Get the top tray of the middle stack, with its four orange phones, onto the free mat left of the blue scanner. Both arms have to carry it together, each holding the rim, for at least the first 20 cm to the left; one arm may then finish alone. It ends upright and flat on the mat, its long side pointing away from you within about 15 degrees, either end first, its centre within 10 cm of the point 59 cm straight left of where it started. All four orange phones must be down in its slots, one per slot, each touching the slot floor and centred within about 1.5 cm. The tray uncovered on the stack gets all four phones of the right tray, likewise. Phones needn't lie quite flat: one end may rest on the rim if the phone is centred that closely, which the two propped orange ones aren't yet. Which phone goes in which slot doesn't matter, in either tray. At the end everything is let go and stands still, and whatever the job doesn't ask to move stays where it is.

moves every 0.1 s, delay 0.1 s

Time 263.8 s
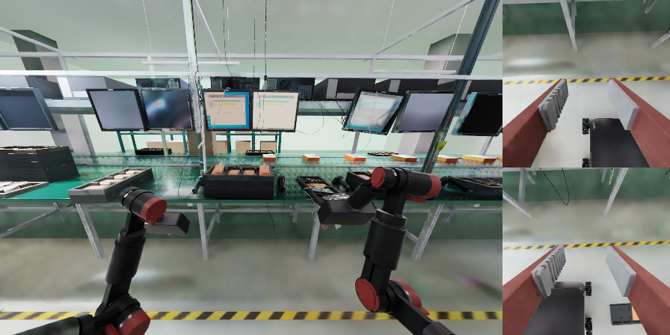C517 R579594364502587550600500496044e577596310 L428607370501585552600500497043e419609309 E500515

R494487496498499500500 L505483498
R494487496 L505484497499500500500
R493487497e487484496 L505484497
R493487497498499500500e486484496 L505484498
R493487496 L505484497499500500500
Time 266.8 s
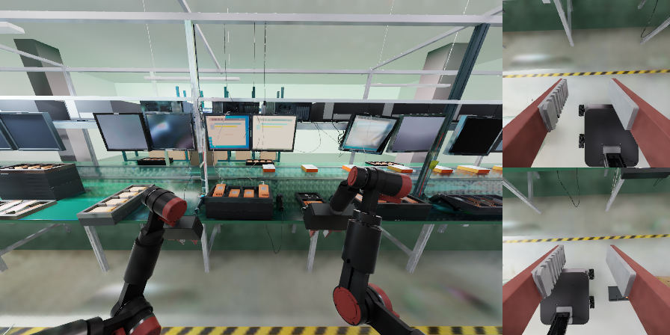C517 R562596357502592540600499495044e556592302 L438610364502590543600500496043e426607307 E500515

R494487496498500500500 L506484497
R493487496e490482495 L505484497499500500500
R493487496e490482495 L505484498e510482498
R493487496498499500500 L506484498499501500500e510483497
R496492497 L504489498
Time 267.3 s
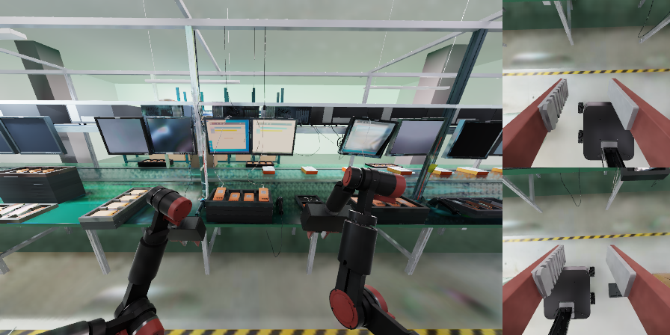C517 R563599357502592538600499496044e557594302 L444612362501591541600500498043e432608306 E500515

R496492497 L503489498
R494490497 L504486498
R493487497498499500500 L505484498499500500500
R494487496 L505484497
R494486496 L505484497
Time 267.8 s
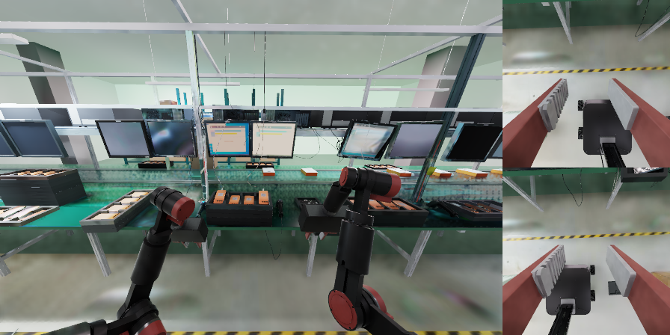C517 R559594356502593537600499496044e554588300 L443608360501592539600500498043e432602304 E500515

R494487496498499500500 L505484497499500500500
R494487496 L505484497
R493487496 L505484498
R494488496498500500500 L506484498499500500500
R495489496 L506484497
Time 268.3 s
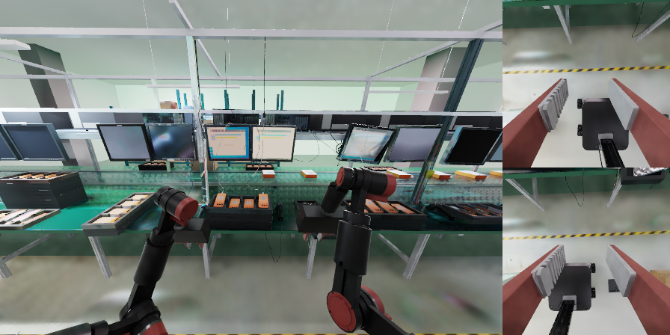C517 R557600358502594535600500495044e552593303 L447613364502593538600500497043e434607308 E500515

R495490497 L505484497
R494490497 L505484498499500500500
R494490496498499500500 L505484498
R495490496 L505484497499501500500
R495490497 L505484497
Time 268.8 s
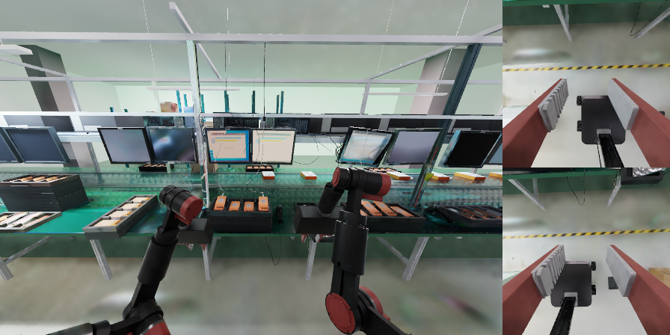C517 R555603353502594534600500495044e551595299 L449616357501594535600500497043e436608303 E500515

R495490497 L505483498
R496494497 L503489499
R496495497498499500500 L503490498499500500500
R496494497 L505487497
R496492497 L505484498
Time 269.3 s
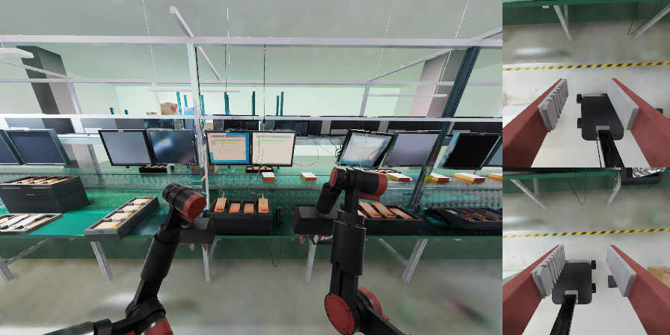C517 R551602353502595532600500495044e548593299 L448613358501594533600500496043e435605305 E500515

R496493497 L505484498499500500500
R496493497 L505484497
R495492497498499500500 L505484497
R496494497 L504487498
R497495497 L504488498499500501500
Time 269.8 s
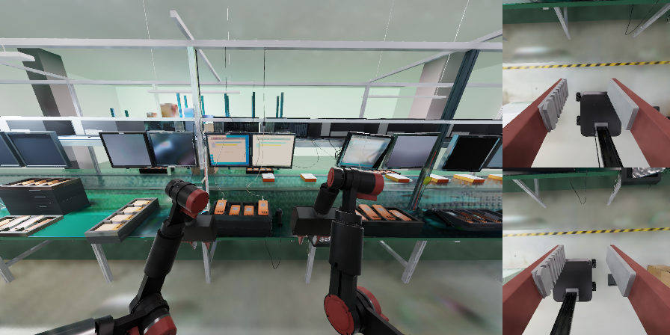C516 R555599352501595531600500497044e553590298 L456607354501595532600499498043e443599303 E500515

R497498498 L503490499
R497498498 L503490499
R498498497 L503491498
R498498498 L502492498e496493505
R497499498 L502493499e495493504
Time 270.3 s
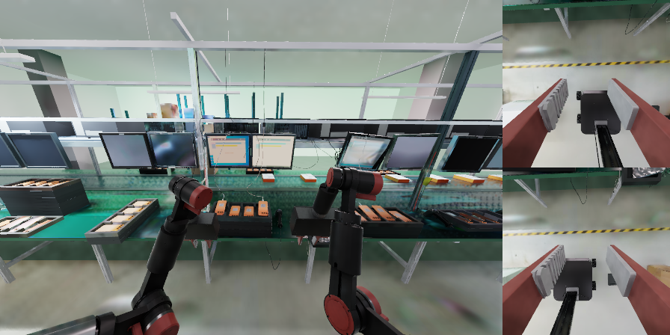C516 R553600352502595531600500495044e551591298 L457606356501595531600500497043e443598305 E500515

R497498498 L501493499499500500500
R498499498 L502493499
R498499497 L502493499
R498499498 L502494499
R498499498 L501495499
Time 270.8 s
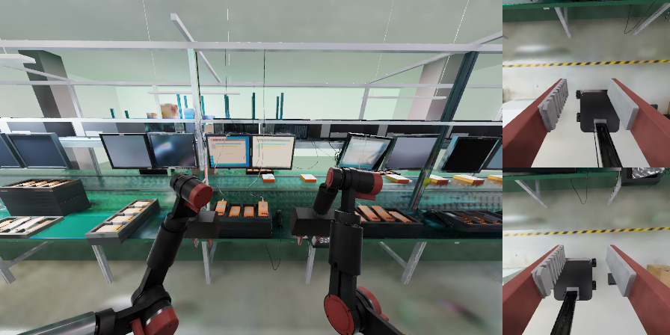C516 R553600352502595531600500495044e551591298 L457605355501596530600500497043e442596307 E500515

R498500498 L501496499
R498500498 L501496499
R498500498 L501495499e495496504
R498500498 L501494499e495495505
L501494499
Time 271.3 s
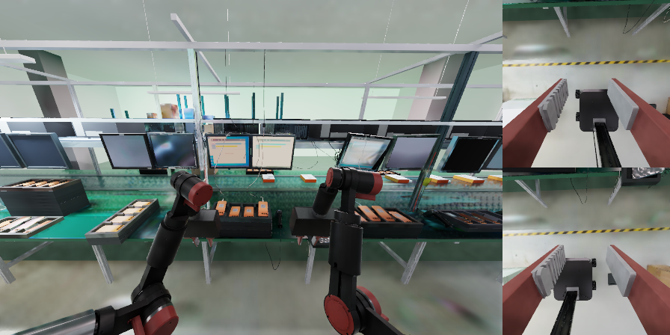C516 R553600352502595531600500495044e551591298 L458604355501596529600500497043e441595307 E500515

L502495499
L501495499
L501494499
L501494498500501500500
L501496499
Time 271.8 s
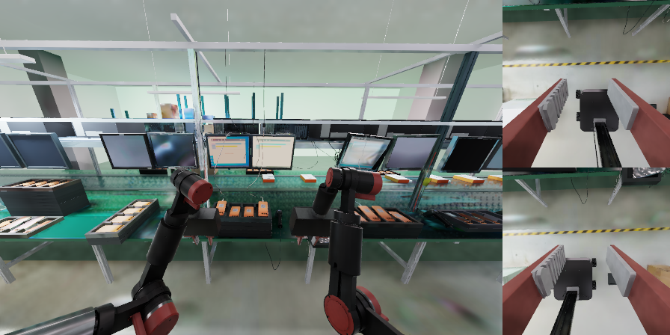C516 R552600352502595531600500496044e551591298 L458602355501596529600500497043e441594308 E500515

L501497499
L500497499e496498503
L500498500e496498503
L500498500
L500497499
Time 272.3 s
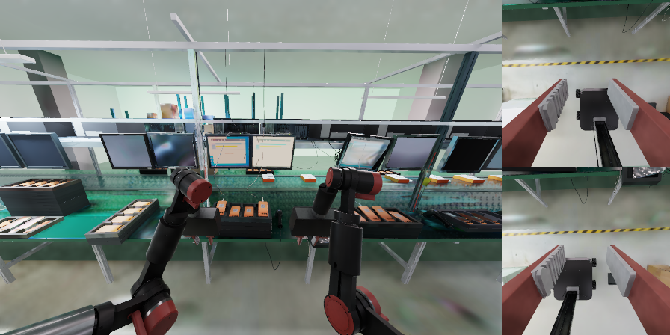C516 R552600352502595531600500496044e551591298 L458602355501596529600500496043e441593309 E500515

hold
hold
hold
hold
E500630
E500630
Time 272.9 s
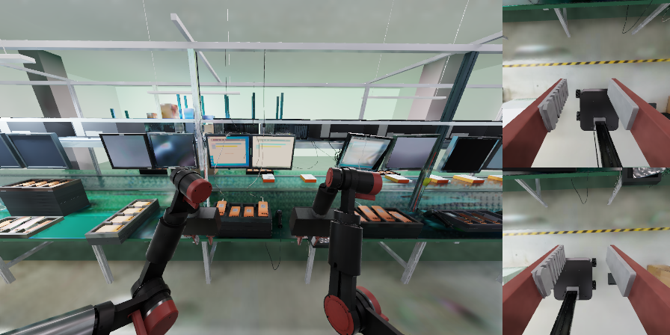C516 R552600352502595531600500496044e551591298 L458601354501596529600500496043e441593309 E500518

E500584
E500522
hold
hold
B505501499
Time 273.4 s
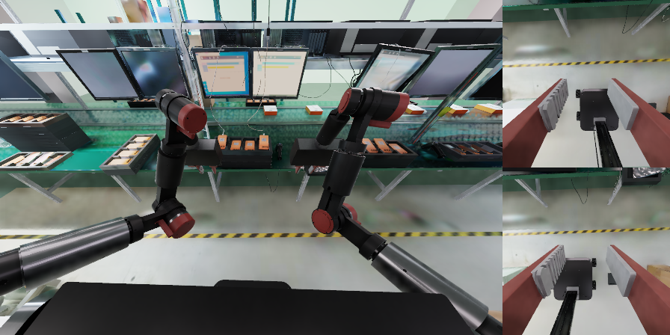C543 R552597347502595531600500495044e550588294 L458598350501596529600500495043e440590305 E500541

B510502499
B514502499
B517503500
B518503500
B518504500
B518504500
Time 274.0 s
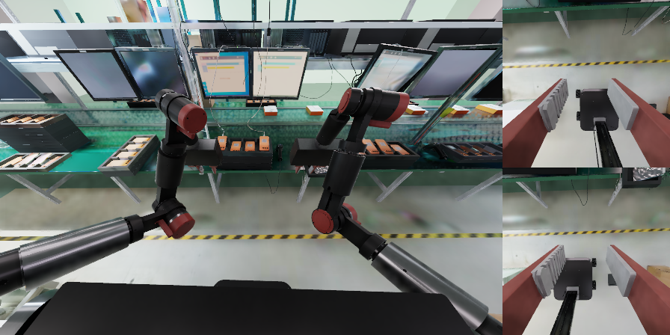C542 R548600345502595531600500495044e546590292 L454600349501596529600500495043e436592304 E500541

B518504500
B518504500
B519503500
B519503500
B519503500
